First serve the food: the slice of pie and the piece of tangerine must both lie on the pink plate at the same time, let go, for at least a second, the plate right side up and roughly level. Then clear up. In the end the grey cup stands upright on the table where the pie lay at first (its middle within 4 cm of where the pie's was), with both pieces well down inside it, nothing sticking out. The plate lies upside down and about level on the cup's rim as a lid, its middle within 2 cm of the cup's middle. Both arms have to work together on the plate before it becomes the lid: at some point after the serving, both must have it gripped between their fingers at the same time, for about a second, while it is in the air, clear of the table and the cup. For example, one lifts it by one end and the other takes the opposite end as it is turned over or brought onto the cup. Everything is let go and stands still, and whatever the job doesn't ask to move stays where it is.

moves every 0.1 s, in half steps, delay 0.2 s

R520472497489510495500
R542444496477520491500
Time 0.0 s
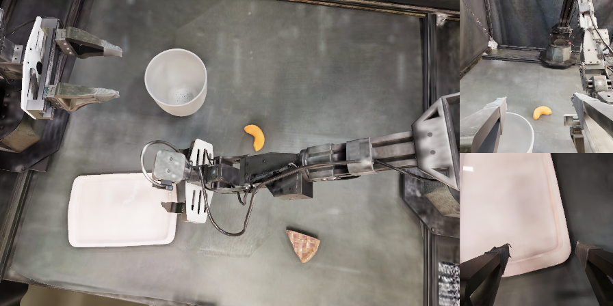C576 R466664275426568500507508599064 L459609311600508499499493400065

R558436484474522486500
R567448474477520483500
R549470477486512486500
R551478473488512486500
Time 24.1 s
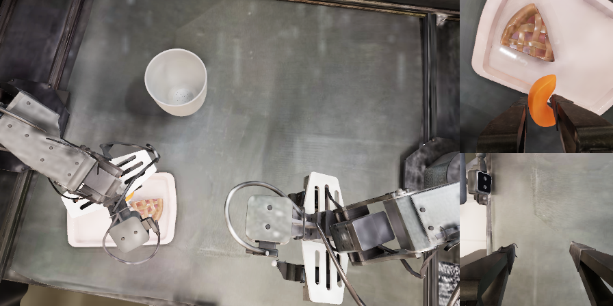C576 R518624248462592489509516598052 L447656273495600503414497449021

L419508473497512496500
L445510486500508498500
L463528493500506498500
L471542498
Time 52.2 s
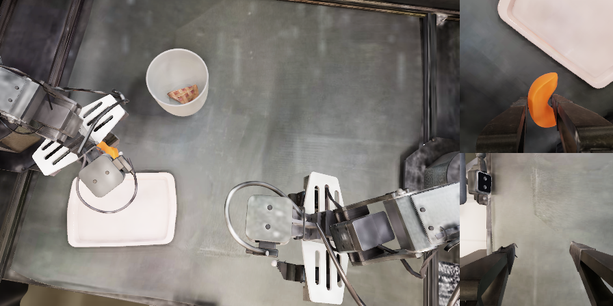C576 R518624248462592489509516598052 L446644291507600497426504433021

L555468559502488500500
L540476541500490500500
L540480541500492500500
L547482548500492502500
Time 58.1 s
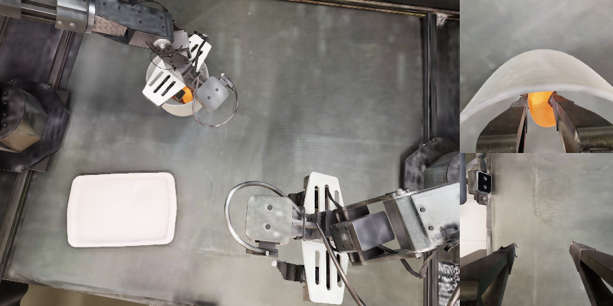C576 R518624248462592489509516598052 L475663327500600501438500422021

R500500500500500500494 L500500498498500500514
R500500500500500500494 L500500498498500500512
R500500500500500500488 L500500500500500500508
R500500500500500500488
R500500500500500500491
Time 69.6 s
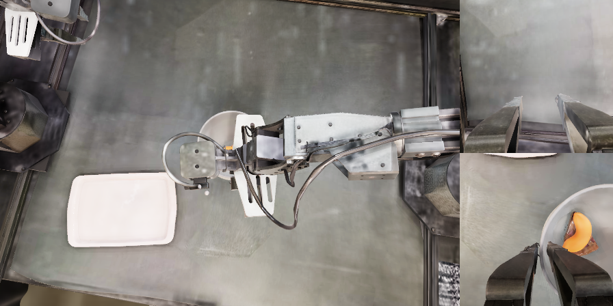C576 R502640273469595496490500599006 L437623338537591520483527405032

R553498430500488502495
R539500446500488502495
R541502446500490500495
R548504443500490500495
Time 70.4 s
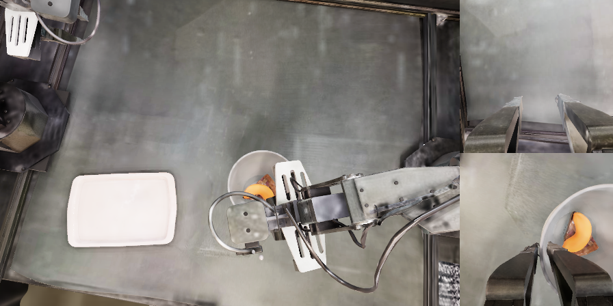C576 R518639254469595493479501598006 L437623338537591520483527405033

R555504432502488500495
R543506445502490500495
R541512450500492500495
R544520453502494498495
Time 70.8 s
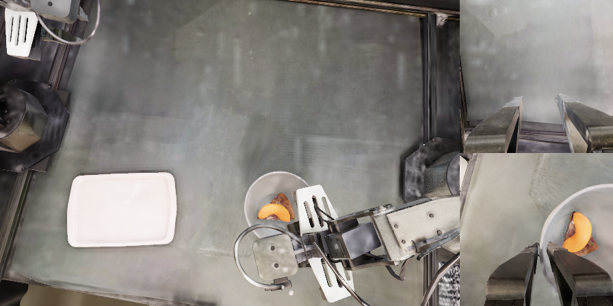C576 R525639245469595492474500597006 L437623338537591520483527405033

R545520449502492500495
R541518450502492500495
R528516468
R519522479
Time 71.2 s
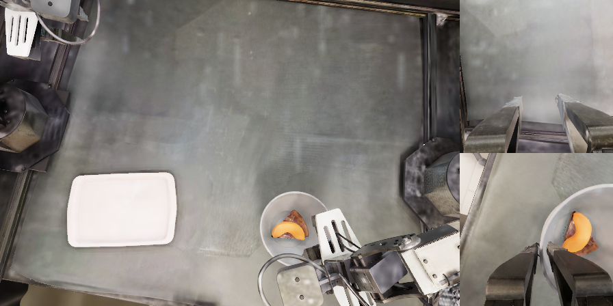C576 R532640237469595491472500596006 L437623338537591520483527405033

R516526486
R516528486
R516528484
R514528488
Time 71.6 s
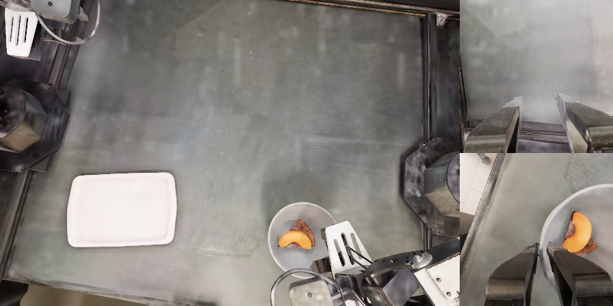C576 R535642234469595491472500596006 L437623338537591520483527405033

R512526488
R512526488
R512528488
R511524490
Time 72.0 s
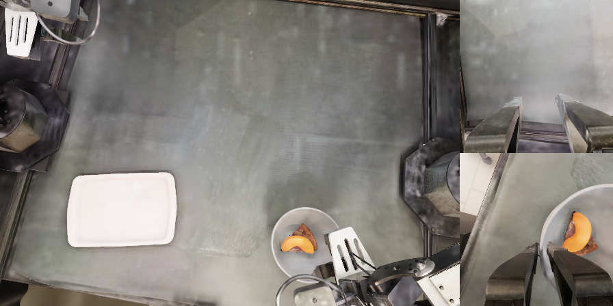C576 R536644233469594491472500596006 L437623338537591520483527405033

R510520497
R508518499
R508518499
R506514497
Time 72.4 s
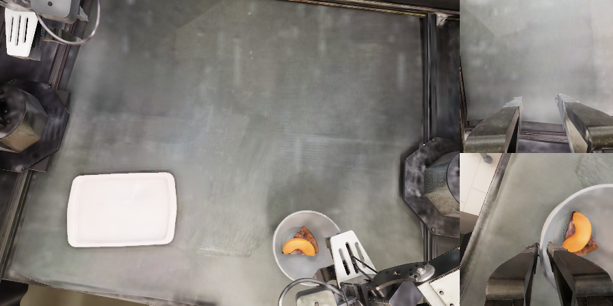C576 R537646232469595491472500596006 L437623338537591520483527405033

R506514497
R506512499
R504508497
hold
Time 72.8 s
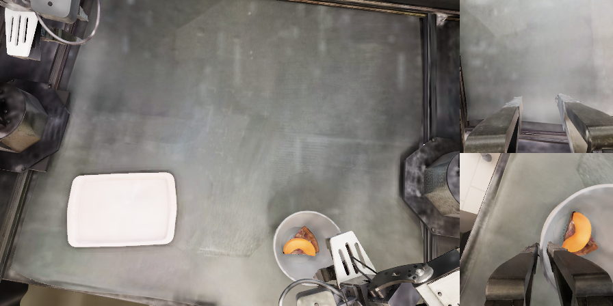C576 R537647231469595492471499596006 L437623338537591520483527405033

hold
hold
hold
R500500500500500500529
R500498500500500500529
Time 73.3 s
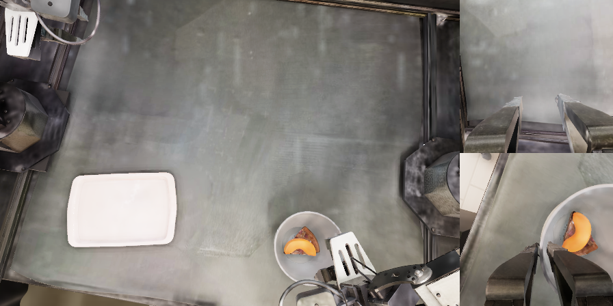C576 R537648231470595492471499596006 L437623338537591520483527405033

R500498500500500500521
hold
hold
hold
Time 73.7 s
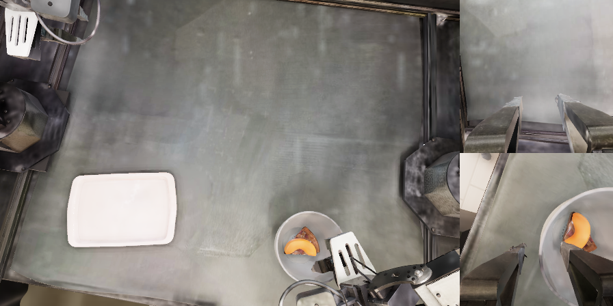C576 R537648231470595492471499596033 L437623338537591520483527405033

hold
R513458504
R527416508
R499416518507492509500
R466442529514486516500
R437476537521482521500
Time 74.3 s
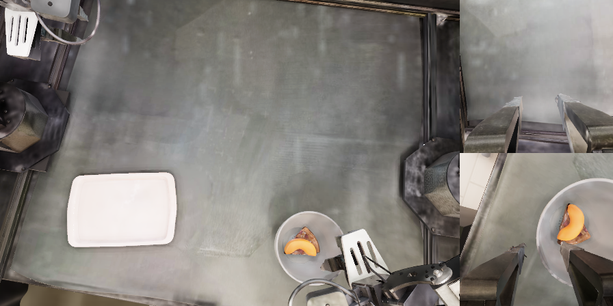C576 R540640233470595493471498596033 L437623338537591520483527405033

R421488543523482523500
R436496535519488518500
R434496534519488518500
R426498537521484519500
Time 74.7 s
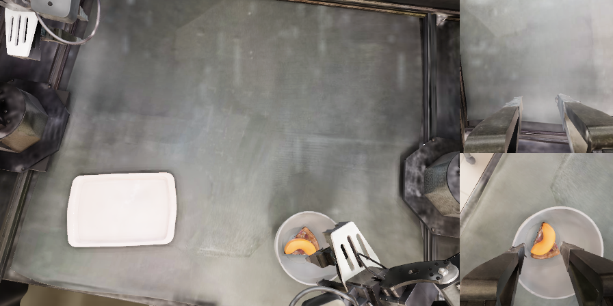C576 R531636239459591501460482590033 L437623338537591520483527405033

R436496531516488516500
R434496536518488514500
R427496539522484515500
R440496533518488514500
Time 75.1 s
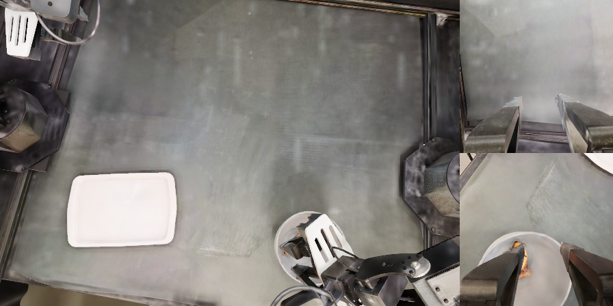C576 R521637243452587506453468582033 L437623338537591520483527405033

R436496533520488513500
R428496536524484515500
R440496533518488512500
R437496537520486511500
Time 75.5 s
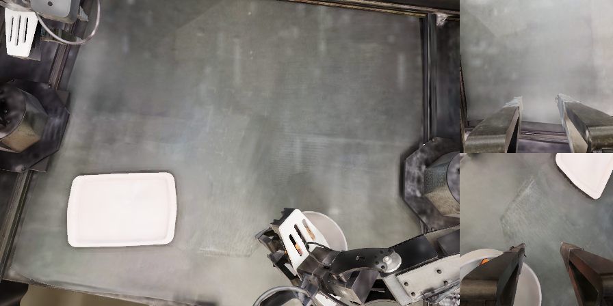C576 R510638248444582512447454571033 L437623338537591520483527405033

R429496540524482513500
R442496534518486510500
R440498535520486509500
R432502536525480509500
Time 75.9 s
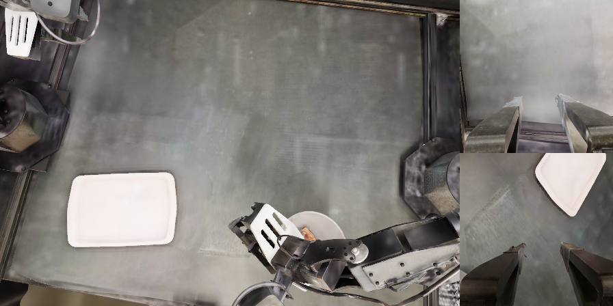C576 R500639253439577516443443559033 L437623338537591520483527405033

R427508541529476508500
R429512542529476508500
R437520539529474506500
R444528534529472502500
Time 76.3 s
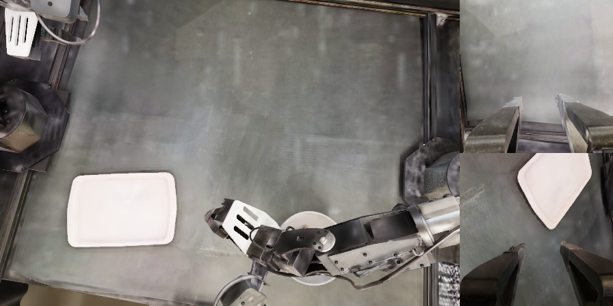C576 R489642258433572519438432539033 L437623338537591520483527405033

R459536526526474498500
R473536520522478497500
R480532517518482497500
R486524514514486498500
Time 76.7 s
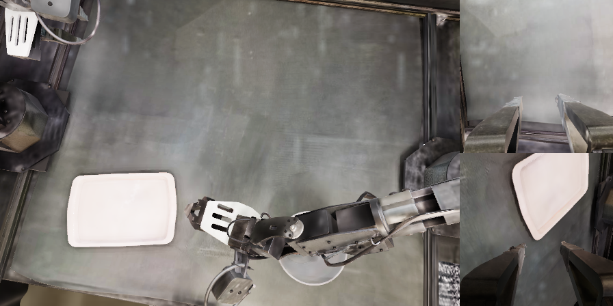C576 R483649261431570519431429515033 L437623338537591520483527405033

R490518514510490499500
R492514515508492499500
R492512515506494499500
R494512515506494497500
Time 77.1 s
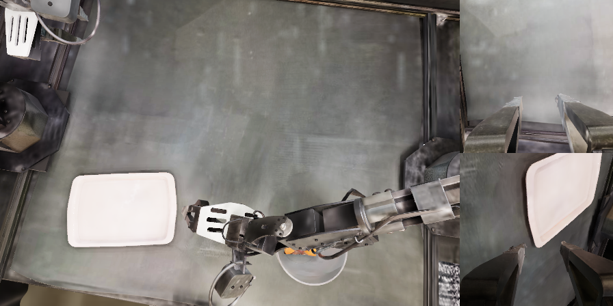C576 R481654261431570518429429504033 L437623338537591520483527405033

R496512515506496497500
R494510515504496499500
R494506513
R496500515
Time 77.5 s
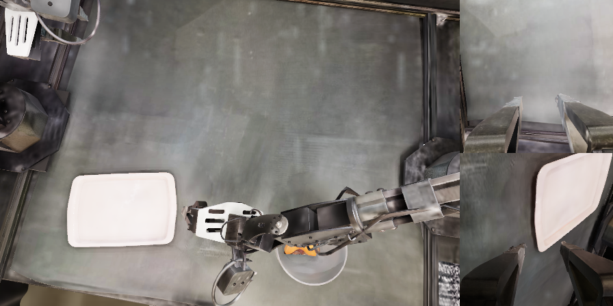C576 R481657262432571517428431497033 L437623338537591520483527405033

R498496512
R498496514
R498496514
R498496514
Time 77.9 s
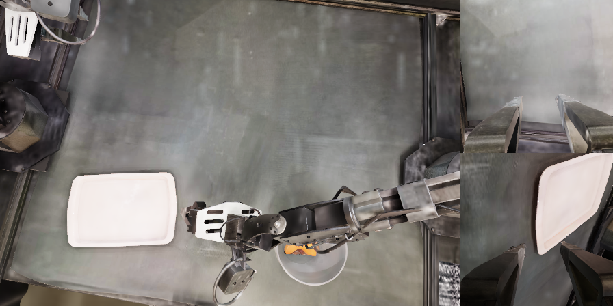C576 R480658262431571516428431495033 L437623338537591520483527405033

R499496510
R499494506
R500496502
R500496502
